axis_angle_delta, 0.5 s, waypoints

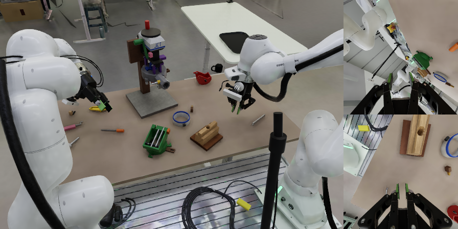R 349 -293 96, -3 9 -100, 80 60 3, 21. L 396 271 202, -80 -45 -39, 57 -41 -71, 53. Camera -397 231 834, 72 -21 -66, -28 -96 0

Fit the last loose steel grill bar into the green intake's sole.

right position: 0.8 -16.6 -4.7; rotation: 0.42 0.32 -0.85 17.1
left position: -0.6 1.7 0.2; rotation: -0.09 -0.69 -0.71 8.2; gripper: 5.3
